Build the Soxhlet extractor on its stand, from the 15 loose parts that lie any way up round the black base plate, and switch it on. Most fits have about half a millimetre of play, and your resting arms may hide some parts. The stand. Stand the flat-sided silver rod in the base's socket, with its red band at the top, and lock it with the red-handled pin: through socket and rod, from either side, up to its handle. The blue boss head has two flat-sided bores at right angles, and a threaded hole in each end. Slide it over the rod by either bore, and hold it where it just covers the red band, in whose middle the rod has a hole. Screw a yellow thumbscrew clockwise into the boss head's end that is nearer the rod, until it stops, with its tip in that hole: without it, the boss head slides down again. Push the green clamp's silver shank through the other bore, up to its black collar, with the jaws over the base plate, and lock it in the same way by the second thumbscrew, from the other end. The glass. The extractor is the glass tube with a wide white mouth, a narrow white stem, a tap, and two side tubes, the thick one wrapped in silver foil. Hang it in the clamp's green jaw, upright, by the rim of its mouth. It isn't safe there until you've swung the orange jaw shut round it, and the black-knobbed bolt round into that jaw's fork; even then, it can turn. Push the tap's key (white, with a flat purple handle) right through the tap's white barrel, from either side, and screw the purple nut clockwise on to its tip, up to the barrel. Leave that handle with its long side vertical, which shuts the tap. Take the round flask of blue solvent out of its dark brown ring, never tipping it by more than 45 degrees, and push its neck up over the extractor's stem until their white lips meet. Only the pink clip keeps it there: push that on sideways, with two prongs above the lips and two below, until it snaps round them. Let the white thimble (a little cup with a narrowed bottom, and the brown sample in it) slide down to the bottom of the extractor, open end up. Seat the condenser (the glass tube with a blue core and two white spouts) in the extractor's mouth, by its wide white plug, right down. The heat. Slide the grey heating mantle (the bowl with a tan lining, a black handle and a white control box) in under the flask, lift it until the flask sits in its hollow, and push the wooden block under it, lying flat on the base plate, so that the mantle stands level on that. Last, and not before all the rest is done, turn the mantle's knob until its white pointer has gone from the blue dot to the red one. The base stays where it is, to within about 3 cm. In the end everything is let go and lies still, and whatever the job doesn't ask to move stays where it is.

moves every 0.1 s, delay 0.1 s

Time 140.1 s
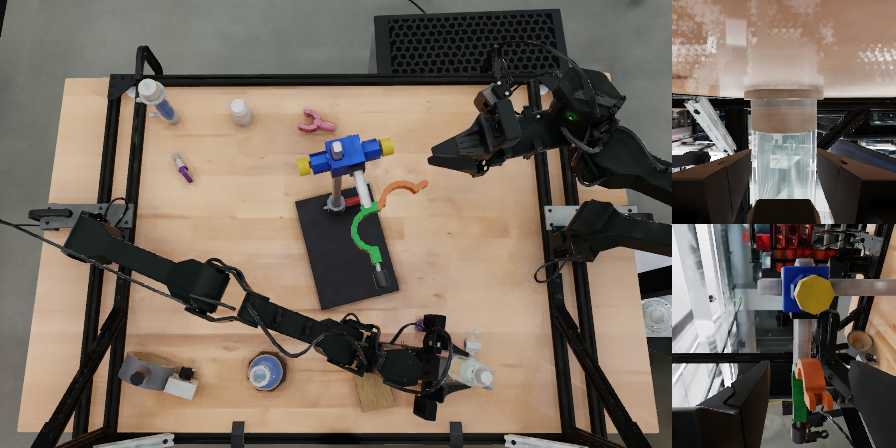C578 R533657309402507479506600506041 L560725230595526485515501599046

R506501488497501497500 L498488510490493498490
R506503488498501497500 L497491513486492498490
R506503488498500498500 L496491513485492497490
R506503488499500498500 L496490512483493496490
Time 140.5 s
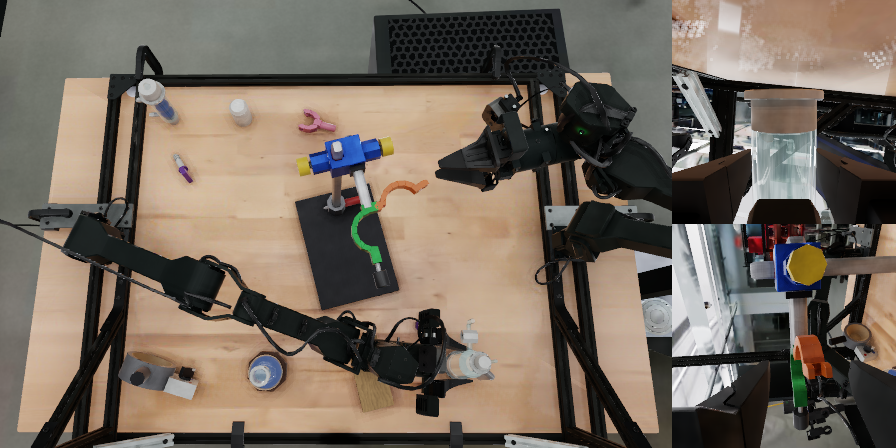C578 R535658304402510480510599502041 L559721234597522491505517598046

R505504487500500498500 L496490513482493496490
R505505488501500498500 L496490513482494497490
R504505488 L495489513481494497490
R503503487501500499500 L495489511480494496490
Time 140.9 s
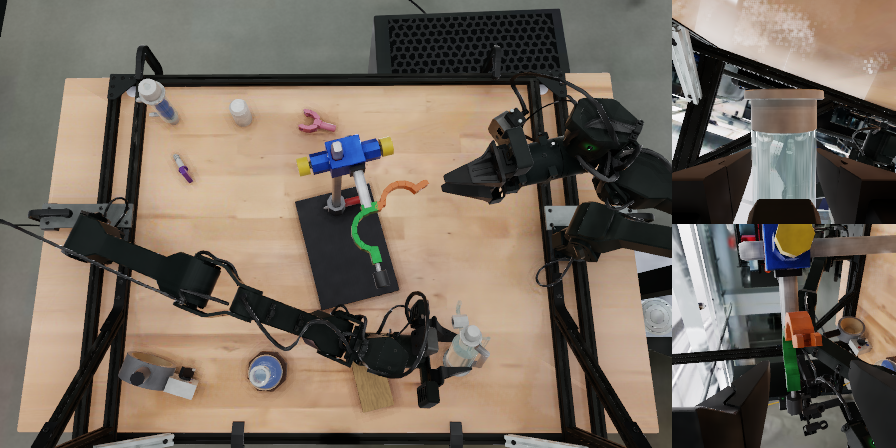C578 R537660299403513480513599502041 L558718238598517495498537593046

R502503487502500499500 L495489511480495496490
R499501488503502501500 L494488511480496495490
R496499488503503502500 L494488510480496495490
R495497492503503503500 L494488510479496495490
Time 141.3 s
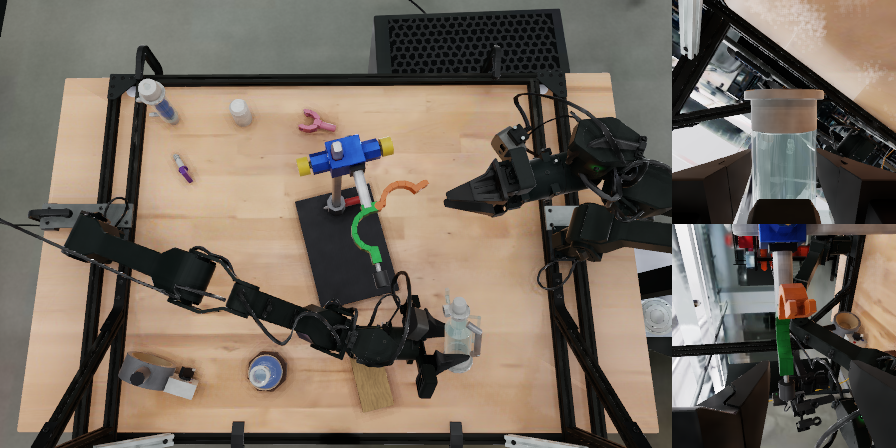C578 R537660293402513482512599506041 L555714243600510499494564577046

R495496495502502503500 L494488509479497495490
R497498498 L494487509479498495490
L494488510480498495490
L494488510480498495490
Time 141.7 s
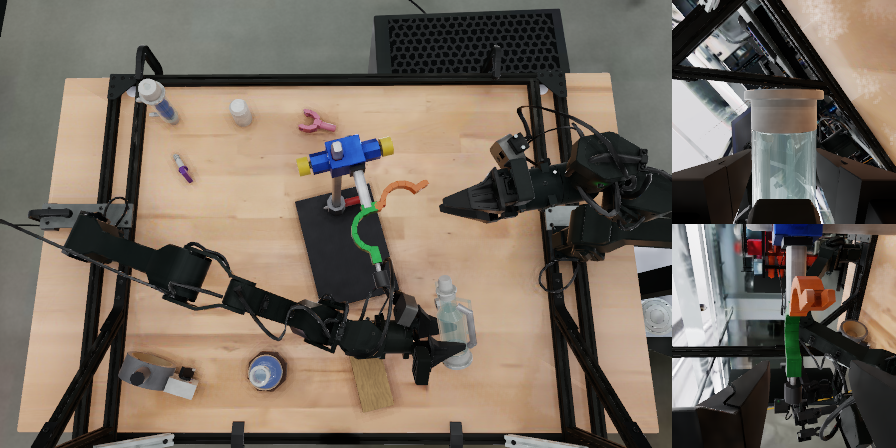C578 R536659292402511485510599508041 L553710246600504502496583555046

L493487509479499495490
L493487509479500495490
L493487508480500495490
L493487508480500495490
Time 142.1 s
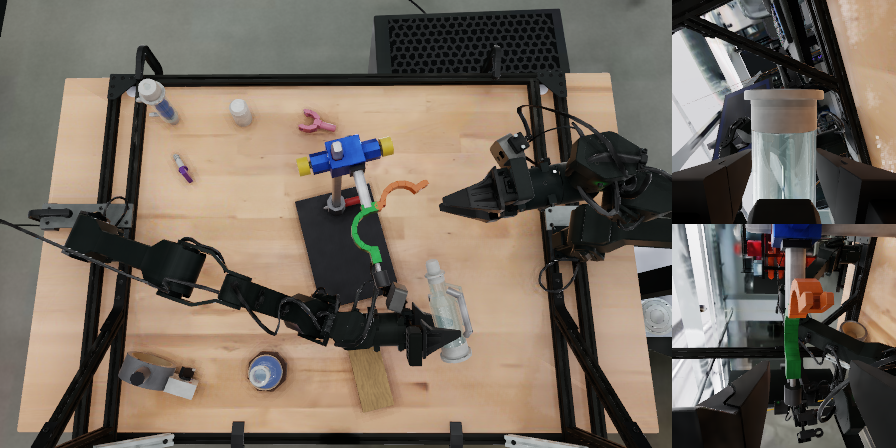C578 R536659292402511485510599508041 L550706250600498504501596530046

L493488508481500495490
L493487508481501495490
L493487508481501495490
L493487508481501495490
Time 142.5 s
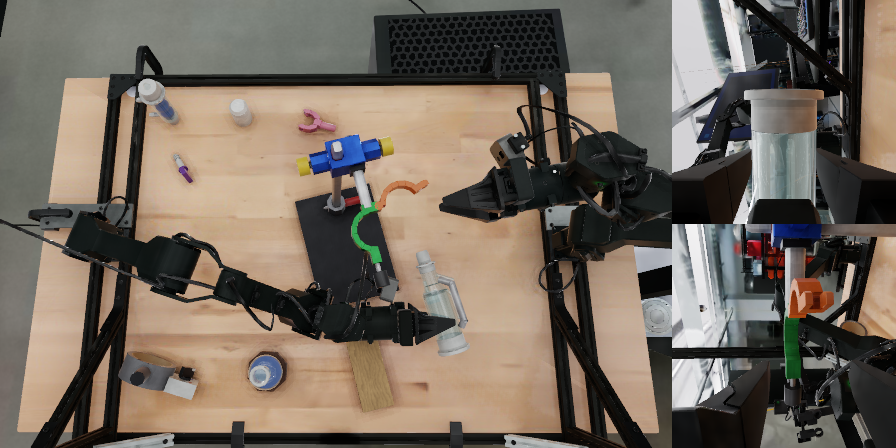C578 R536659292402511485510599508041 L547701253600493505507600504046

L493487508482501495490
L493488508483501495490
L492487508483502495490
L492488509483502496490
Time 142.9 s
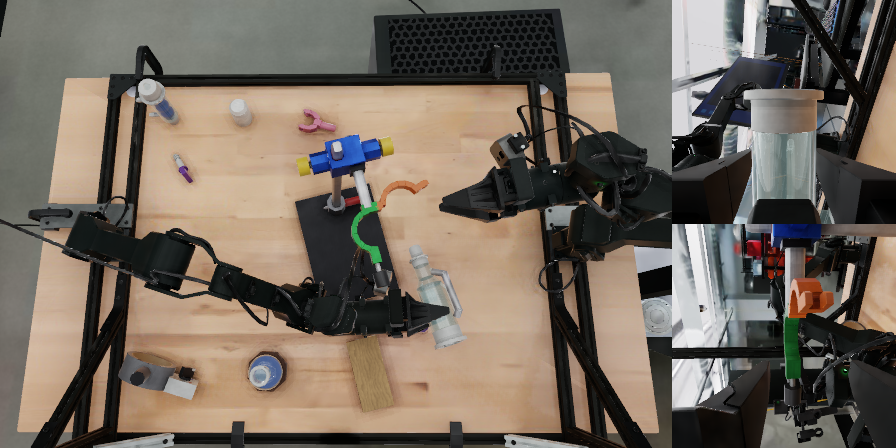C578 R536659292402511485510599508041 L544697256599488506513597480046

L493487508483502496490
L493487509484501496490
L493488509484501495490
L493488509484501495490
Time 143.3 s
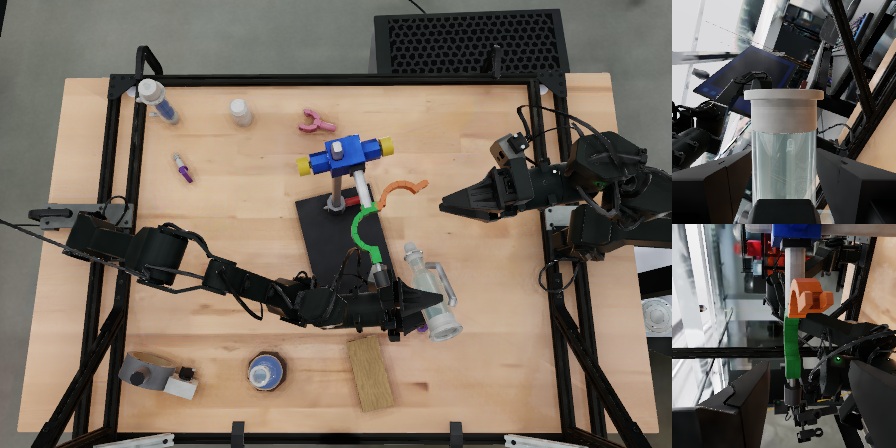C578 R536659292402511485510599508041 L542693258599485507517590461046

L493488510484501496490
L493488510485501497490
L493489509486502496490
L493489510486502496490
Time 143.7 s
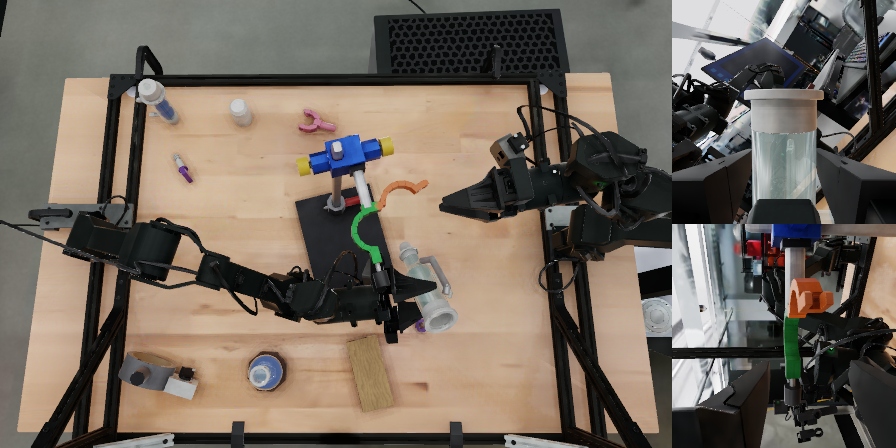C578 R536659292402511485510599508041 L539689263598481510521577440046

L493489511486501496490
L494489510486501496490
L494488510486501496490
L494488510486501497490
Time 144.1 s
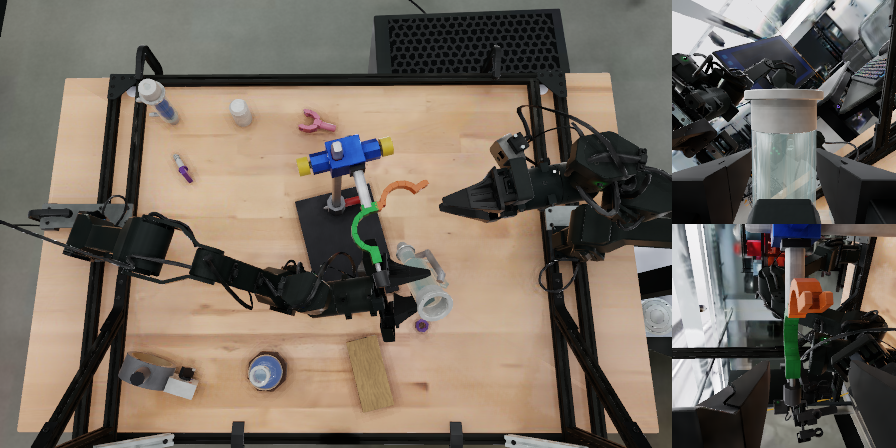C578 R536659292402511485510599508041 L537686266597479513524565428046

L493489510487501497490
L493490511488501496490
L494490511487501496490
L494489511488501497490
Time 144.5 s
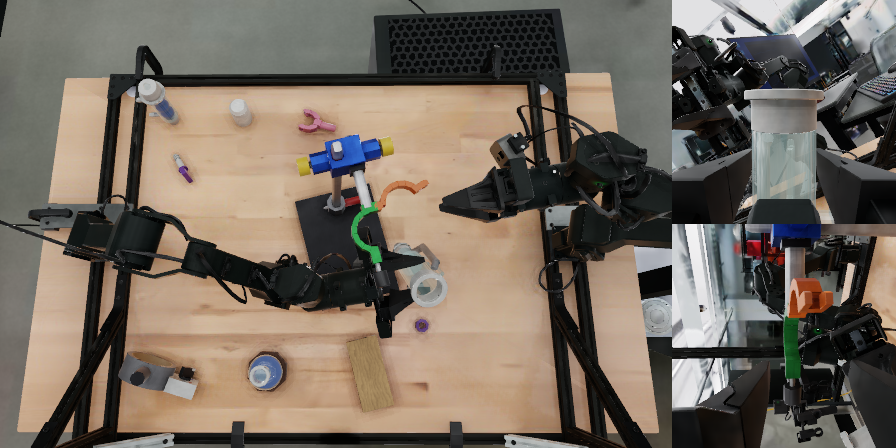C578 R536659292402511485510599508041 L534682271596477516526549417046

L494489510488500497490
L494489511488500497490
L494489511488500497490
L494490511489500497490
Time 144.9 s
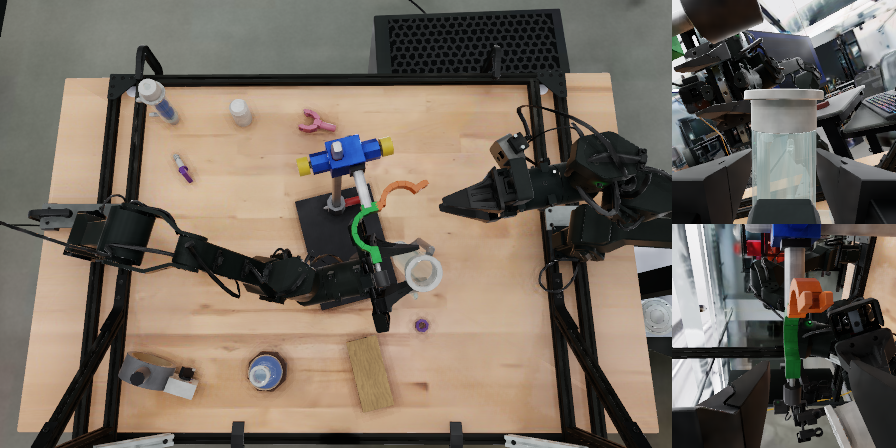C578 R536659292402511485510599508041 L532678275595477520527535410046

L495490510490501497490
L495491510491500497490
L496493507493500498490
L496494507494500498490
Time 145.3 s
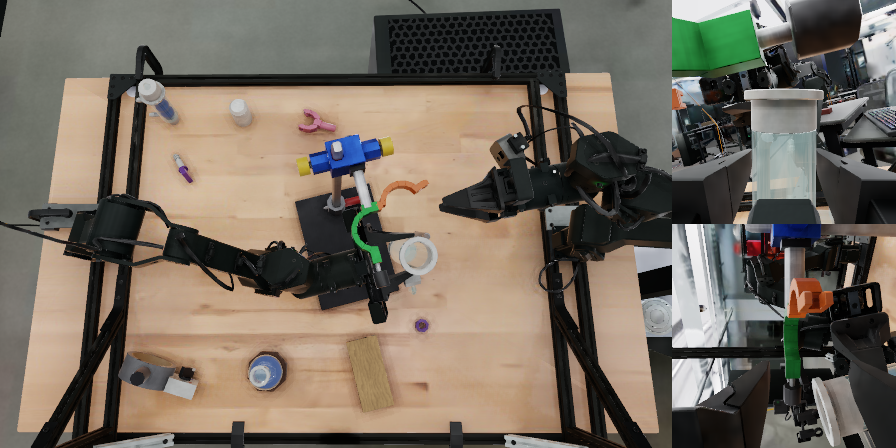C578 R536659292402511485510599508041 L530675279595476523528522407046

L496493506494500498490
L496492507494500498490
L496493505495500498490
L496494506495500498490
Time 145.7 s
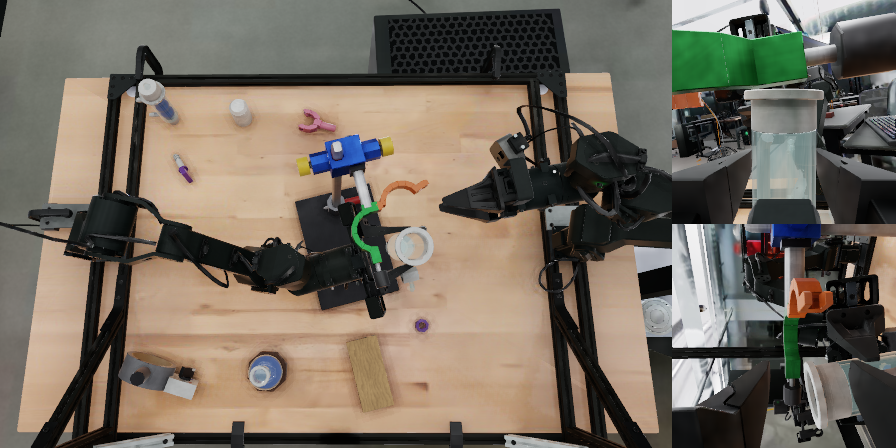C578 R536659292402511485510599508041 L528673281594476525528514405046

L498495504496500499490
L498494504497500499490
L497495503498500499490
L497495503497500498490
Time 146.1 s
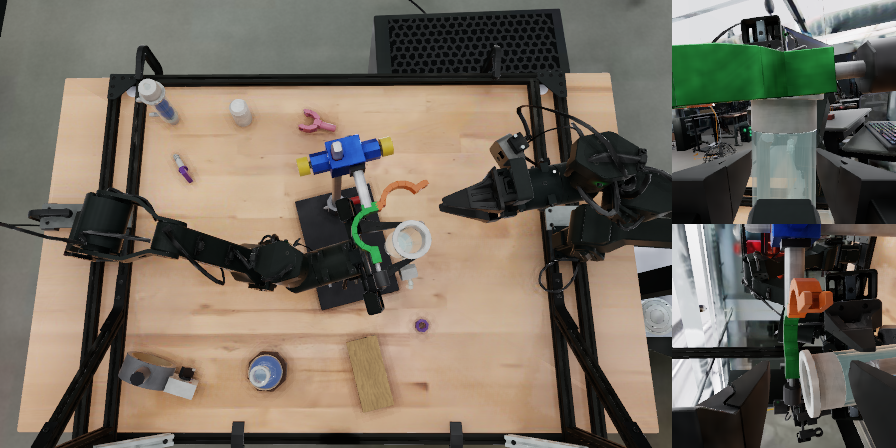C578 R536659292402511485510599508041 L527672283594477526529510405046

L497494503497500498490
L497494504497500499490
L497494504497500499490
L497495504497499499490
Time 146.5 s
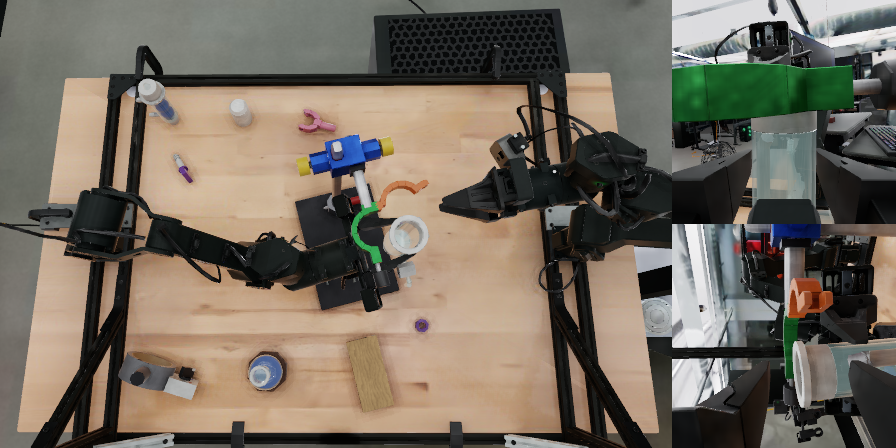C578 R536659292402511485510599508041 L526671284594477527529506404046

L497495504497499498490
L498496503497500499490
L497496503
L497495502498500499490
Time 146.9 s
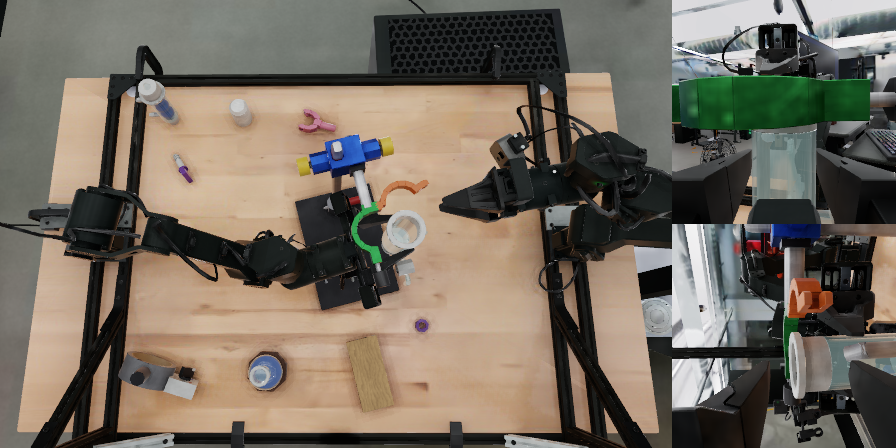C578 R536659292402511485510599507041 L526670285593477528529503404046

L497494502
L498496501
L499496500
hold
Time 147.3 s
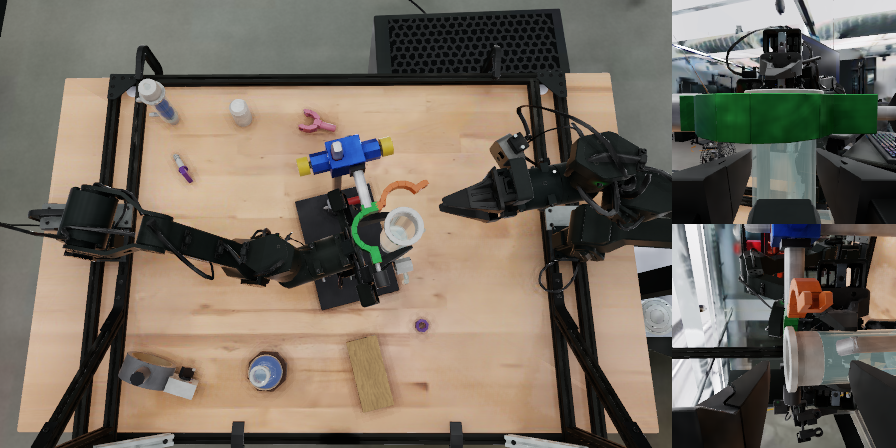C578 R536659292402511485510599507041 L525669285593477528529501404046

L499498501
L499498501
L499498500
hold
hold
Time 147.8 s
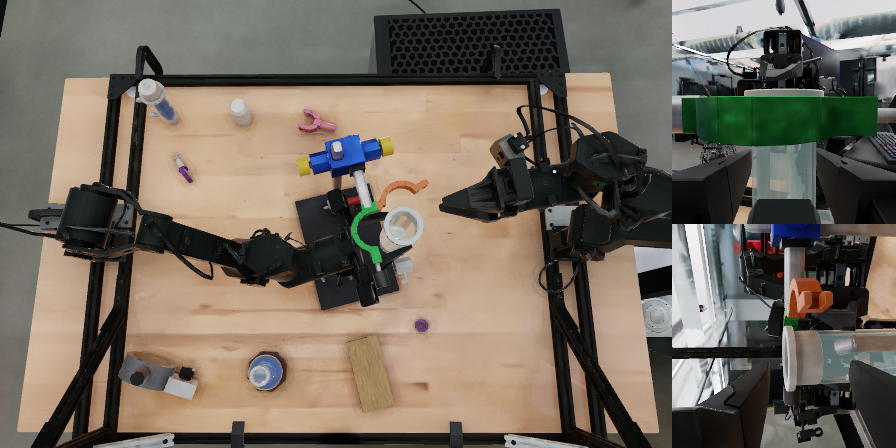C578 R536659292402511485510599507041 L525668285593476528529501404046

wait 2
L496499499
L492499498
L491498499
L493498499
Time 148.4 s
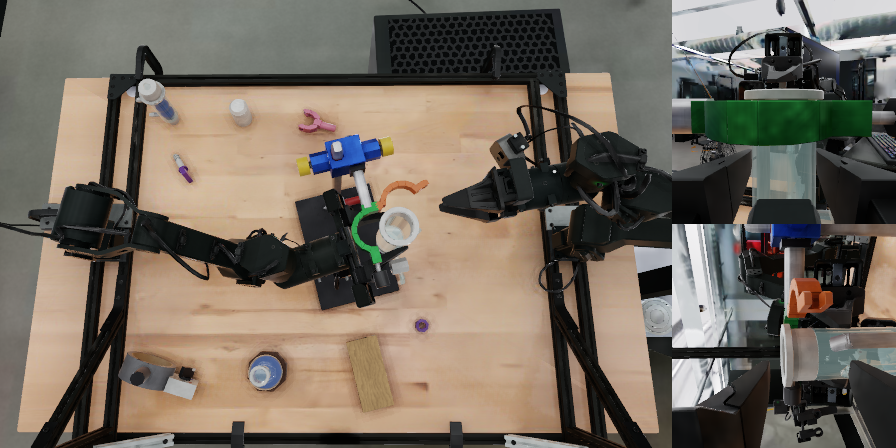C578 R536659292402511485510599507041 L523668285593476528529501404046

L493500499
L493501500
L494500500
L495500500
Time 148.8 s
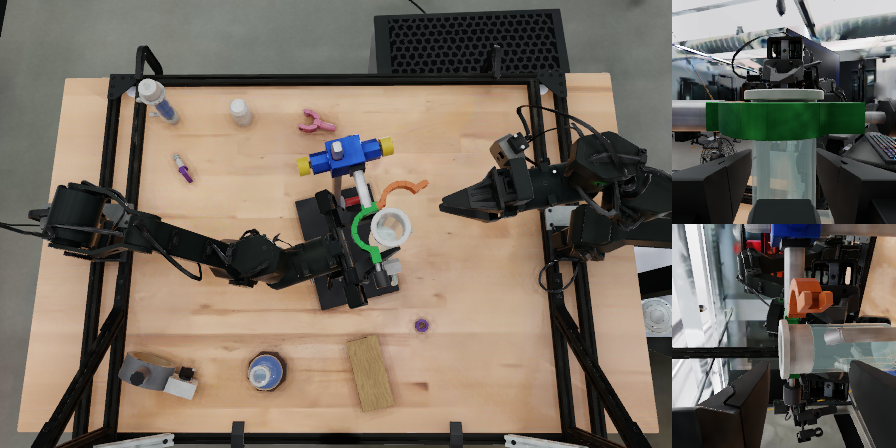C578 R536659292402511485510599507041 L520668285593476528529501404046

L495500500
L494500501
L495500500
L496501500
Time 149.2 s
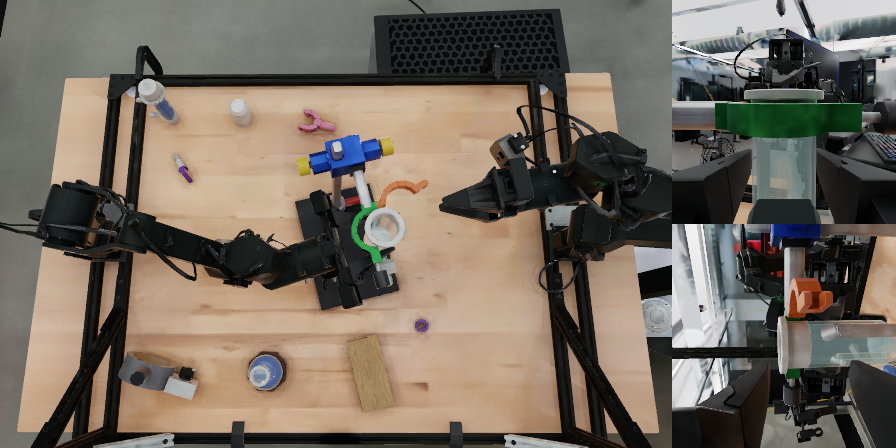C578 R536659292402511485510599507041 L518668285593476528529500404046

L496500500
L495500499
L494501499
L494501500
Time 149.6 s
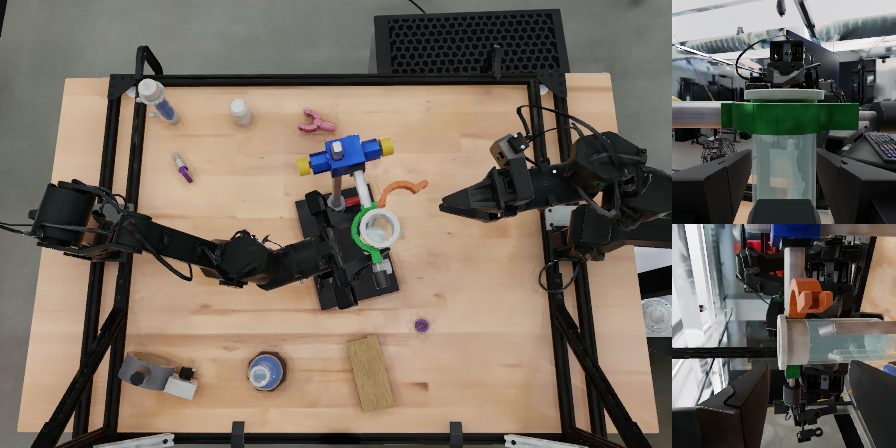C578 R536659292402511485510599507041 L516668284593476528529500404046

L495500500
L496500500
L498501500
hold
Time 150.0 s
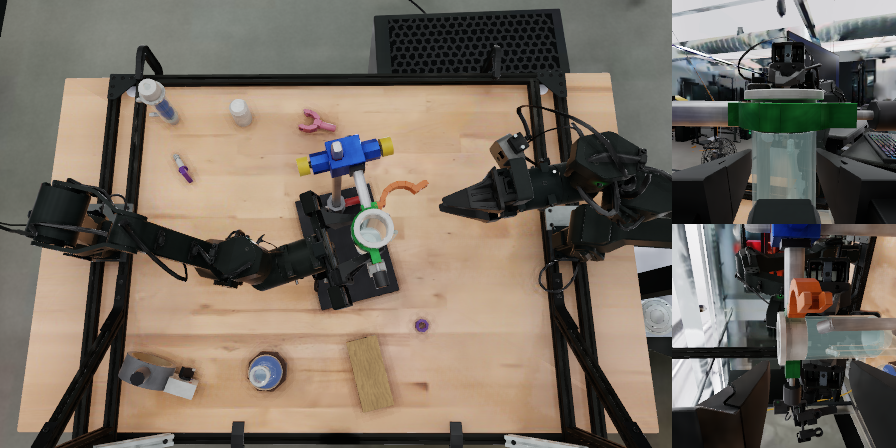C578 R536659292402511485510599507041 L514668284593476528529500404046

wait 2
L500502501
L501503500
L500504500
hold
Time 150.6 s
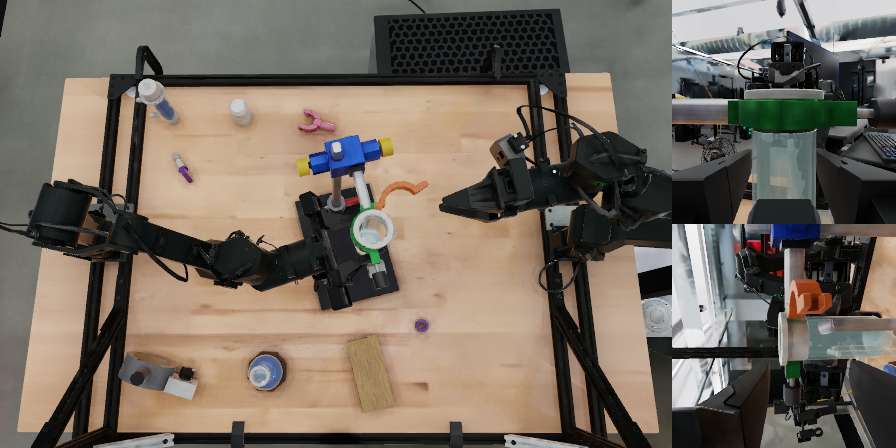C578 R536659292402511485510599507041 L514668284593476528529500404046

hold
hold
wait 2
R490491502505496495460
R480483504510491490460
